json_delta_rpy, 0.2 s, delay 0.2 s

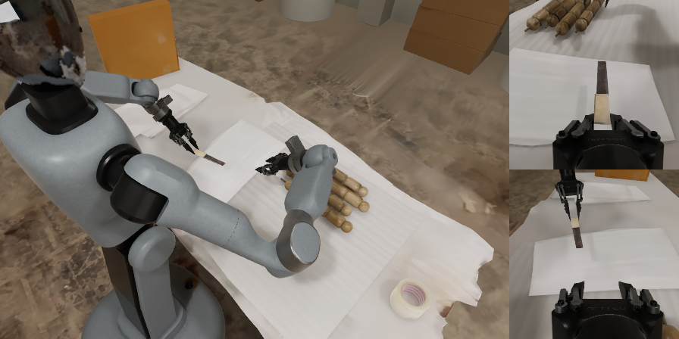R 493 -116 146, 2 78 -63, 100 -3 0, 55. L 419 180 91, 13 -68 -72, -98 -20 2, 26. Camera -172 -649 1077, 50 43 -75, 65 -76 -1

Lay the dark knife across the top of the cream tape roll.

{"right": {"position": {"x": -4.1, "y": 48.4, "z": -6.9}, "rotation": {"roll": -1.3, "pitch": -0.2, "yaw": 1.1}}, "left": {"position": {"x": 16.7, "y": -30.5, "z": 5.7}, "rotation": {"roll": -0.1, "pitch": -0.1, "yaw": -3.3}, "grip": 0.00}}
